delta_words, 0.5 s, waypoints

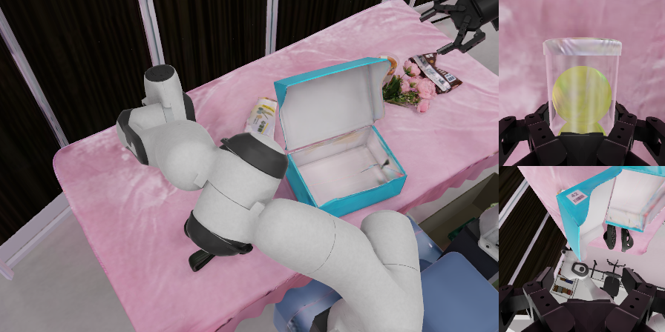R 428 797 896, -82 55 -15, 36 29 -89, 85. L -208 1157 810, 0 100 1, 78 -1 63, 68. Camera 1213, 0 84 55, 100 0 0

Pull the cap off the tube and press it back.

R left 168 up 2 near 125 tipnear 1 cw 1 tipleft 1 open 1 L right 113 up 145 near 61 tipnear 7 ccw 29 tipright 16 close 39
